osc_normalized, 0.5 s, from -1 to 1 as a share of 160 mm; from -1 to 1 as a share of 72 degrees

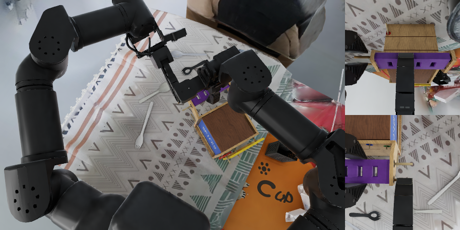R 452 50 180, 0 0 -100, 52 86 0, 44. L 392 119 181, -45 -74 -50, -26 -43 87, 18. Camera 164 18 1035, 19 11 -98, 49 -87 0

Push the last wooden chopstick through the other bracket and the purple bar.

[0.000, 0.000, 0.000, 0.000, 0.000, 0.000, 1.00, -0.029, 0.177, 0.085, 0.000, -0.001, -0.001, 0.65]
